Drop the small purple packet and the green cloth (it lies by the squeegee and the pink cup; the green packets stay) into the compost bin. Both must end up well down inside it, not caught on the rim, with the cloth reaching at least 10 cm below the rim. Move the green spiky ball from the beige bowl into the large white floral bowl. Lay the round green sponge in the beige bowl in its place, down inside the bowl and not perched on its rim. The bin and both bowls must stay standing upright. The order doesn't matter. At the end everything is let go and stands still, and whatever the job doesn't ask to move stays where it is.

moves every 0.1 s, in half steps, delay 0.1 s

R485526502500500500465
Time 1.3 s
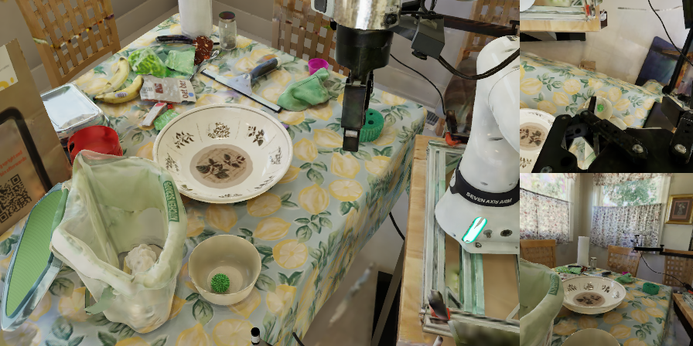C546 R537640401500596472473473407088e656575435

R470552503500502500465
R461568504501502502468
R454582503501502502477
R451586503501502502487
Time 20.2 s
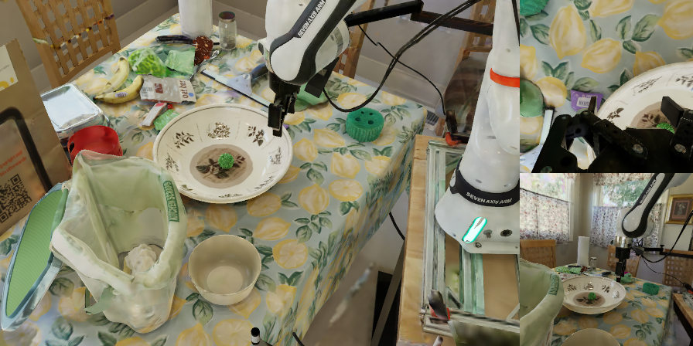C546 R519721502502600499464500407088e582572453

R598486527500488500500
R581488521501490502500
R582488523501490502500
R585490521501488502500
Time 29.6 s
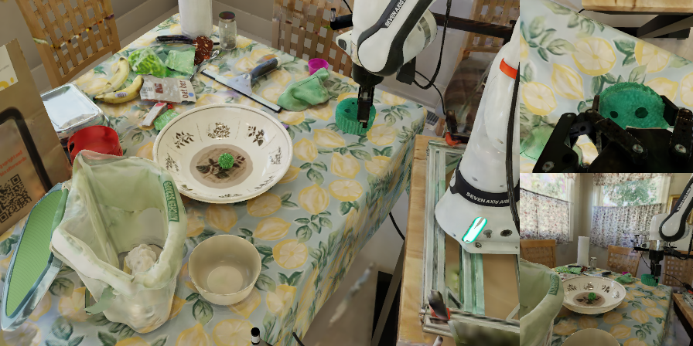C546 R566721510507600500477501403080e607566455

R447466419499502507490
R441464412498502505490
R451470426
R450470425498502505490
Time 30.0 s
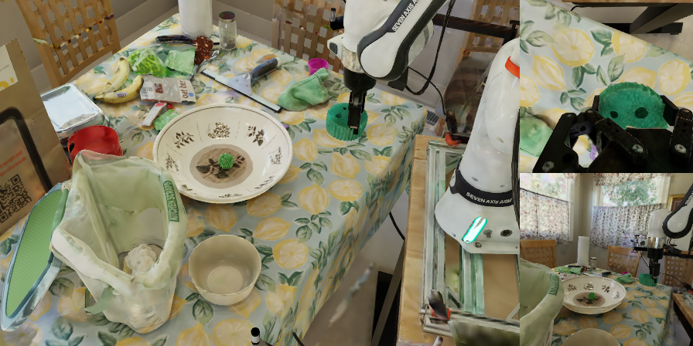C546 R559718500506600499476501403080e613565451

R451472422498504505490
R445472412498504505490
R456476426498504505490
R454478423498504505490
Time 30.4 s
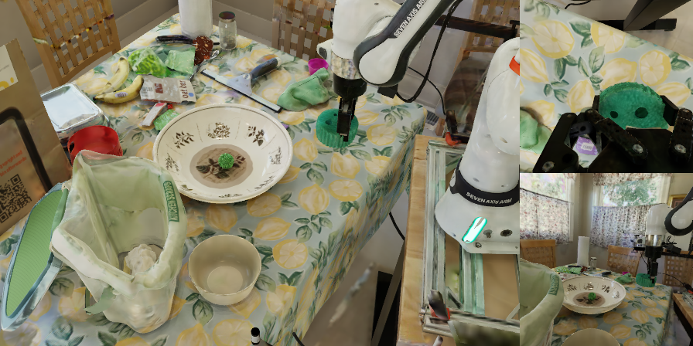C546 R553715491506600500474501403080e615564448

R451480417498506505490
R443478408496506505490
R456482422496504505490
R456482422498504504490
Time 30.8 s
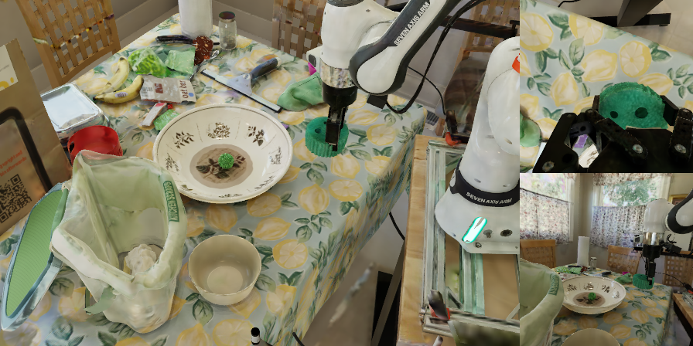C546 R546714482505600500472502404080e615564446

R452482424498506504490
R444480414498506504490
R453482430497504502490
R451484429
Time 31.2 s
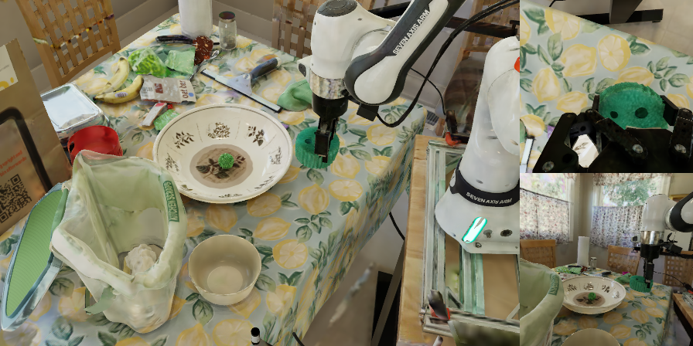C546 R539713472504600500470502405080e614564445

R447486427497506502490
R439488417497506502490
R452492431
R451496429497504499490
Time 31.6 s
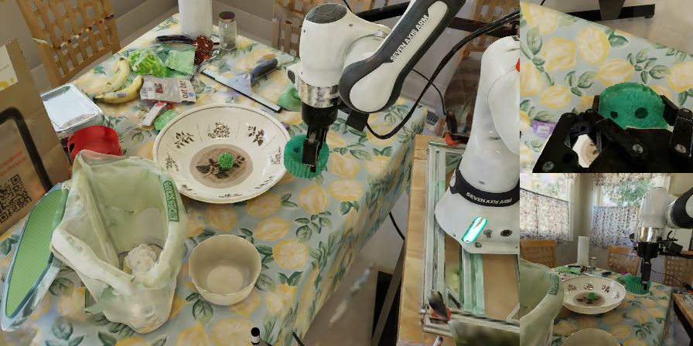C546 R533711462503600500468501405080e613564444

R448500428497506499490
R440500419497506499490
R450502432
R448504428498504497490
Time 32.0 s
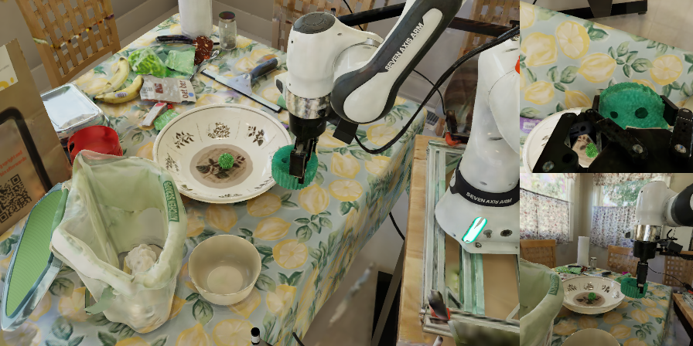C546 R526710453502600500466501406080e609564442

R446504425498506497490
R438504415496506498490
R451504429
R450506427
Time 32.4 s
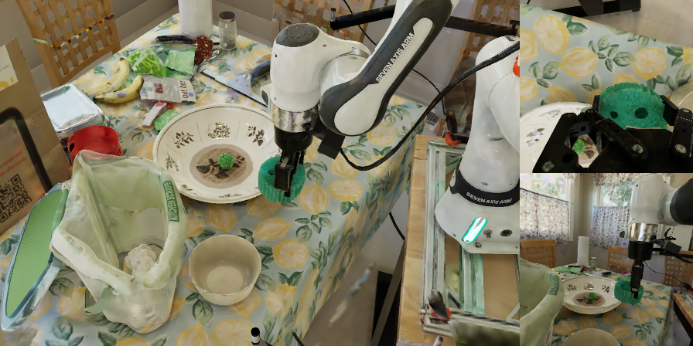C546 R519710444502600500464501407080e603565441

R448508424496504498490
R440508414496506498490
R452508428496504498490
R450512425496504498490
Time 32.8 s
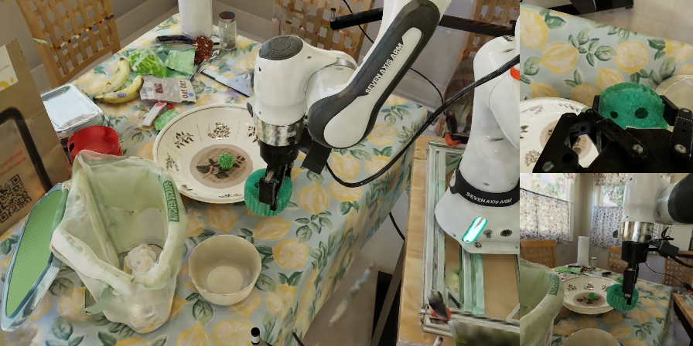C546 R512710435502600500463501407080e597566439

R448514421496504498490
R441514412496506498490
R453512425496504498490
R452516424496504498490
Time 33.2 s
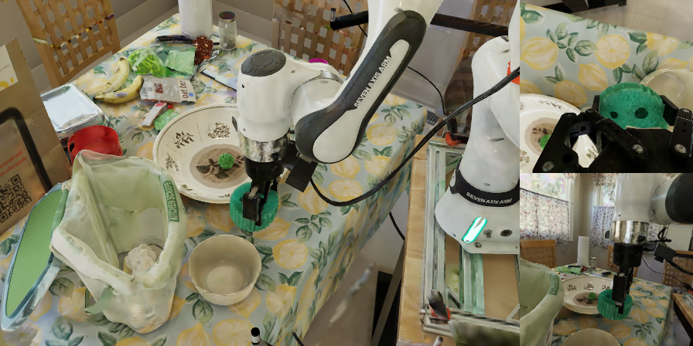C546 R505711426502600500461501408080e590568437

R449520423496504498490
R448522421496504498490
R454520427
R462526437
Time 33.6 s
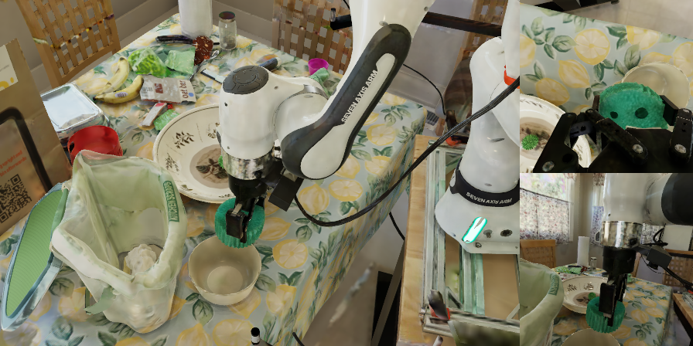C546 R498713418502600500459500409080e584570434

R469528446
R474530455
R479528459498502497490
R482524464
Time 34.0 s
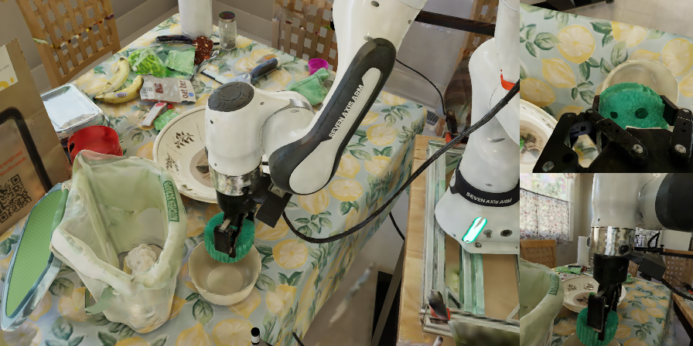C546 R494717412503600499458500409080e578573432

R483520466
R486516467
R487516468
R488516467
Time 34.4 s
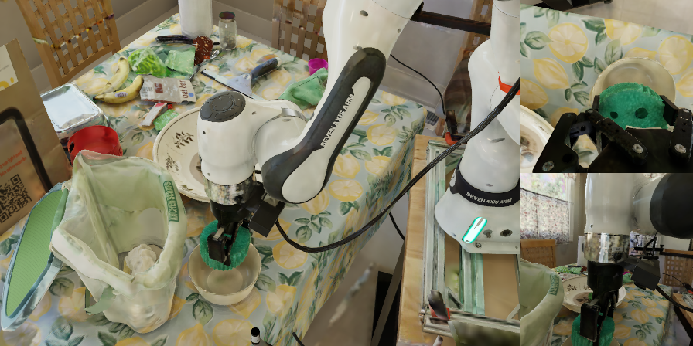C546 R492719410503600499457501410080e574575431

R490514471
R492510474
R494506478
R498504480
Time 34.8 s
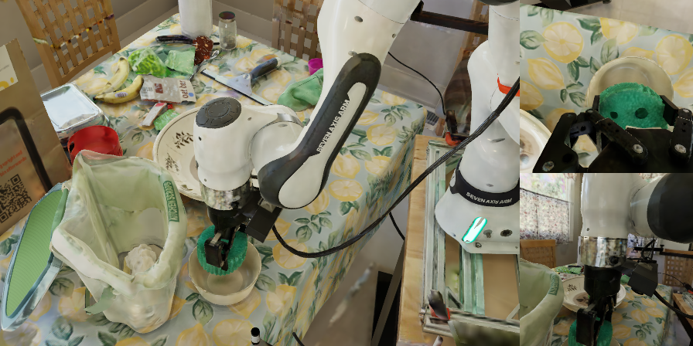C546 R490720408504600499457501410080e572576430

R499502482
R499502482
R500502484
R499504489
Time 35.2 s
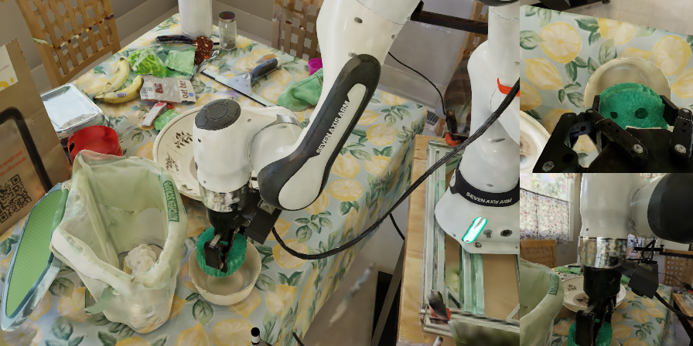C546 R490721407504600499457501409080e572576430

R499502494
hold
hold
hold
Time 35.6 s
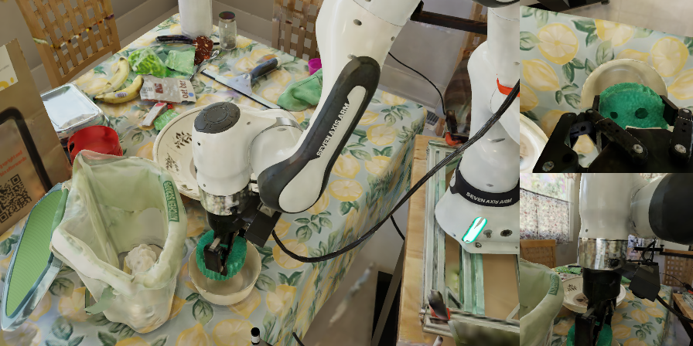C546 R490721406504600499458500409080e571577430

hold
R501522502
R501542502
R501542502
R498550501
R497548502
R494544501
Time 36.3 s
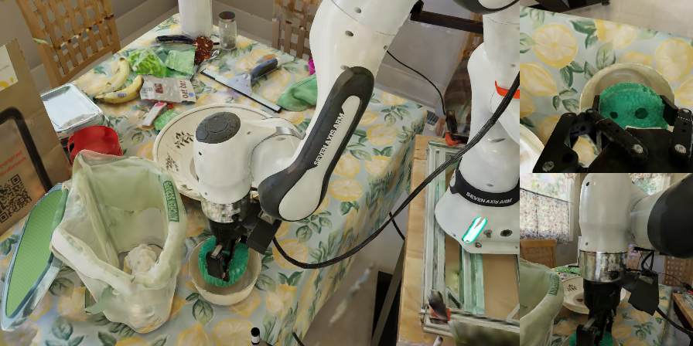C546 R491727406505600499458501409080e568579429

R492538502
R492526502
R490522503
R491518505
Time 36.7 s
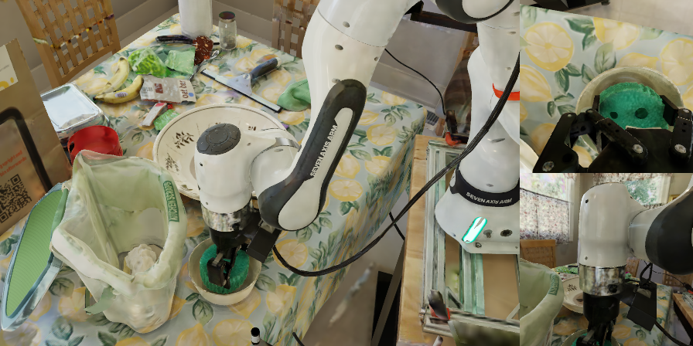C546 R491732405505600498458501409080e565582429

R493518504
R494520506
R494522506
R494518506
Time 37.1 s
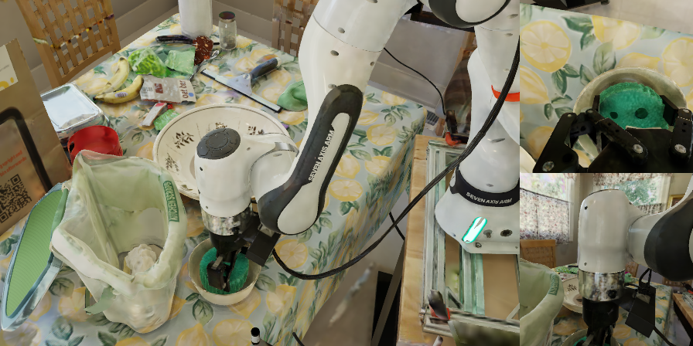C546 R491734405505600498458500409080e563583428

R492514507
R492508507
R492504507
R492502507
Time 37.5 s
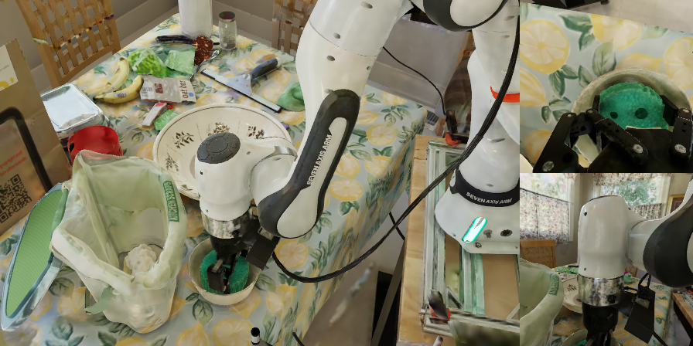C546 R491736405505600498458500409080e562584428

R494500506
R497500506
R498502505
hold
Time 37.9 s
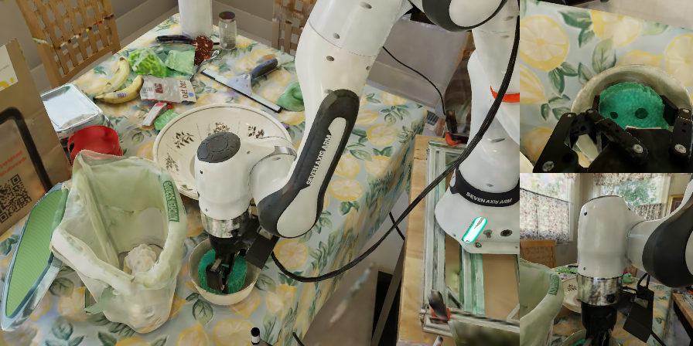C546 R490736406504600498458500409080e562584428

hold
hold
hold
hold
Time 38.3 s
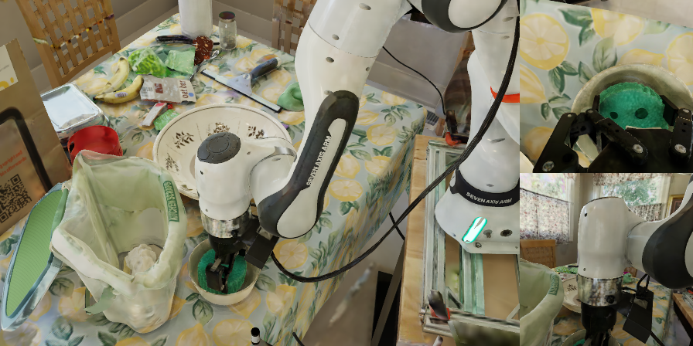C546 R490737406504600498458500409080e561584428

hold
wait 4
R503498501500500500514
R503496501500500500509
R500488500500500500509
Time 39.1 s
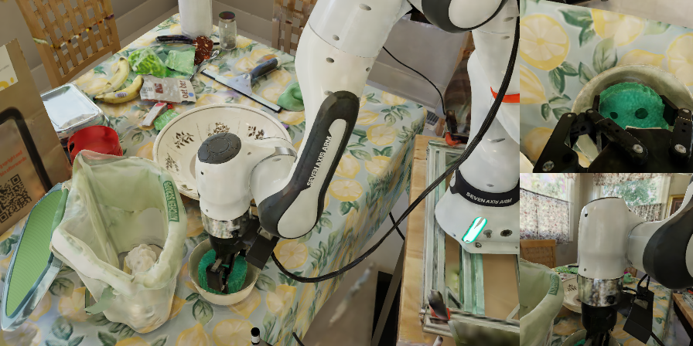C546 R490737406504600499458500409082e561584428

R500478500
R500462500
R500446500
R505422502
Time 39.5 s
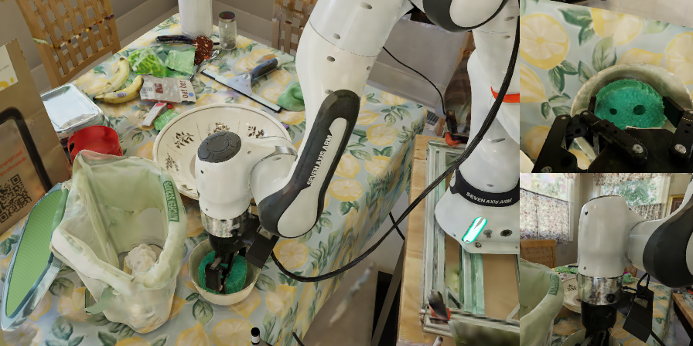C546 R489736406503600498458500409088e562583428

R512404505
R526406529500508496500
R538416554500516496500
R549430574500522496500
